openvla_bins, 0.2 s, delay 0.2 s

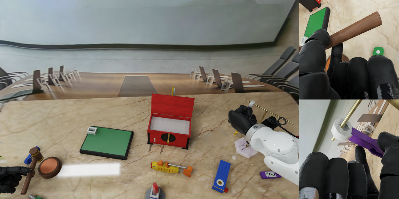R 375 48 792, 60 -12 79, 74 47 -48, 33, tips 4 -125 190, 8 -168 190, -3 -130 114, 11 -124 105, 25 -126 96. L -412 250 720, 92 -29 27, 1 71 71, 12, tips -7 143 198, -10 155 184, -25 138 99, -4 131 97, 12 130 94. Camera 810, -2 -70 -71

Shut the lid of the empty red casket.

108 132 111 127 126 127 95 128 128 128 128 128 128 128 128 128 128 128 128 128 128 128 128 128 128 128 128 128 0 128 128 128 128 128 128 128 128 128 128 128 128 128 128 128
